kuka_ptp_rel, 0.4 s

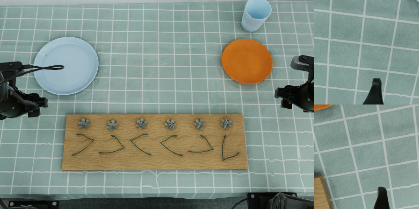R joints -13 86 -48 1 51 -7, 253 -357 101, 12 -3 -99, -23 -97 0, 49. L joints 3 85 -46 0 50 -3, 256 306 99, 12 0 -99, 5 -100 0, 50. Camera -2 10 847, 34 -3 -94, -3 -100 2

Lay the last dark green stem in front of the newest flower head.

R: GRIP(49.9)
L: PTP_REL {A1 0.31, A2 0.09, A3 -0.12, A4 0.15, A5 -0.06, A6 -0.11}
L: GRIP(50.6)
